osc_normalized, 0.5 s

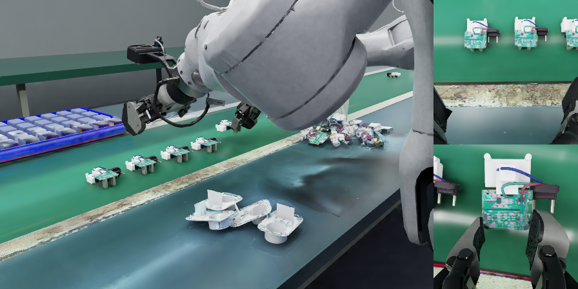R 571 -129 53, 55 8 -83, 15 -99 0, 45. L 483 250 155, 79 -1 -62, 0 -100 0, 119. Camera -154 734 355, 65 -69 -31, -73 -69 0

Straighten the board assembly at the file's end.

[0.010, 0.012, -0.081, -0.001, -0.004, -0.174, 0.52, 0.001, 0.002, 0.002, 0.000, 0.000, 0.000, -1.00]
